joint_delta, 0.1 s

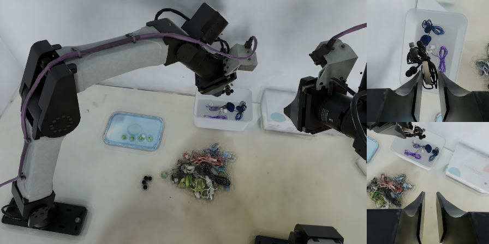R joints 5 49 57 -43 -21 -10, 246 -231 257, 73 43 -53, 48 -88 -5, 16. L joints -43 122 109 -40 18 34, 369 -79 143, 21 -62 -75, -98 -17 -13, 23. Camera -107 -58 715, 53 8 -85, 16 -99 0

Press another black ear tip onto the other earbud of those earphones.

L504500480522503499489
